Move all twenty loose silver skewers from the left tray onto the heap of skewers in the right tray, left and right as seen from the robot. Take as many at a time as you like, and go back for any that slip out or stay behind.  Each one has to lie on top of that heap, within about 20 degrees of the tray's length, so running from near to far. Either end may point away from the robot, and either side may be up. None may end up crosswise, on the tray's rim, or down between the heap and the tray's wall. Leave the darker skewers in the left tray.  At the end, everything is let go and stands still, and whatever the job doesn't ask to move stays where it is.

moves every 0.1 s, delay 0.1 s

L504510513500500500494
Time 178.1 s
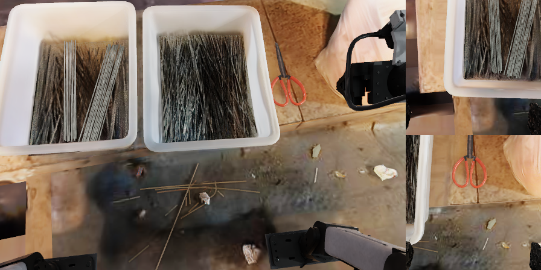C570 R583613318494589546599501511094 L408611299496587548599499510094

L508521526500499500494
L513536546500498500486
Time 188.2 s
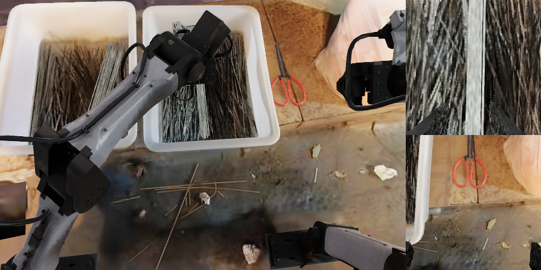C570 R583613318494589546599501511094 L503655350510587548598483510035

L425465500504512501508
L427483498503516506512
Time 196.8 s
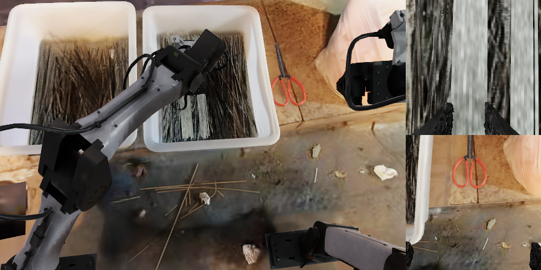C570 R583613318494589546599501511094 L499670350494588547600502509027

L502496502
L502496502
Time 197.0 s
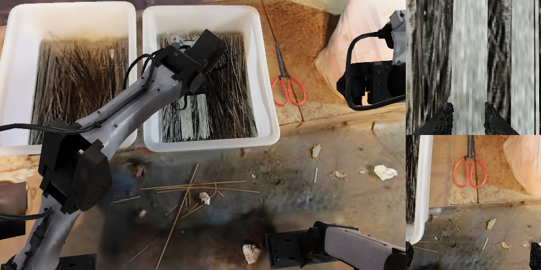C570 R583613318494589546599501511094 L499670350494588547600502509027

L502496502
L501497501
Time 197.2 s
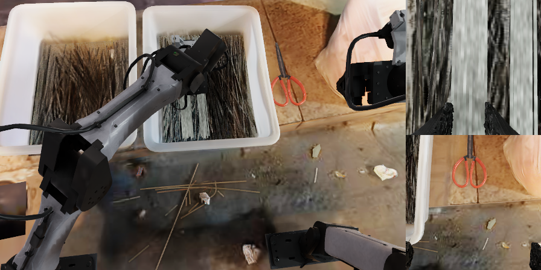C570 R583613318494589546599501511094 L499670350494588547600502509027

L501498501
L501498501
L501498501
L501498501
L501499501
L501499501
hold
L501499501
L501499501
hold
L500499501501500499514
L500499501501500500514
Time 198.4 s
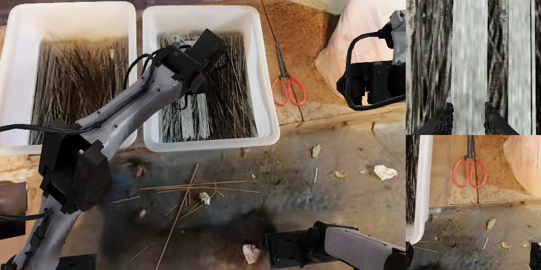C570 R583613318494589546599501511094 L500670350494588547600501509028

L500499500500500500512
L498500498
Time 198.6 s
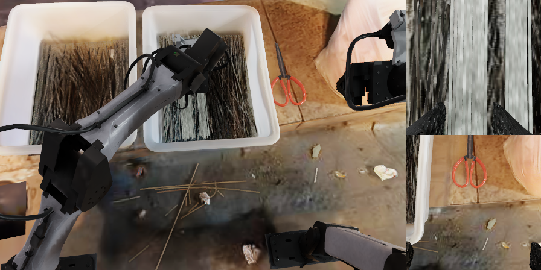C570 R583613318494589546599501511094 L500669351495587548600501509040

L499501498
L499501498
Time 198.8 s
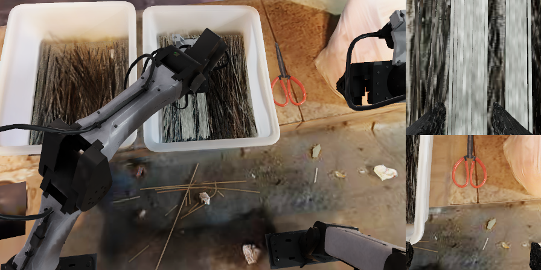C570 R583613318494589546599501511094 L500669351495587549600501509040

L497483498499501499500
L496466497
L487441496500501492500
L478423494500501486500
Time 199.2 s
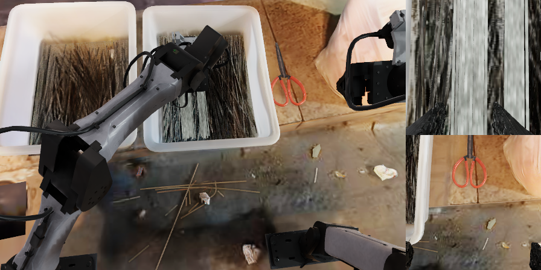C570 R583613318494589546599501511094 L500665351495587549600500509040

L458428479498501490512
L440433471498501495512
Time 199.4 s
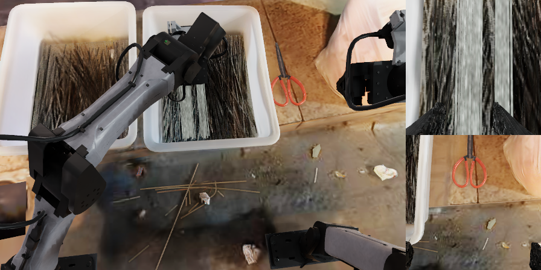C570 R583613318494589546599501511094 L498655351500586551599494510043

L434455462496502503517
L439474459495504507512
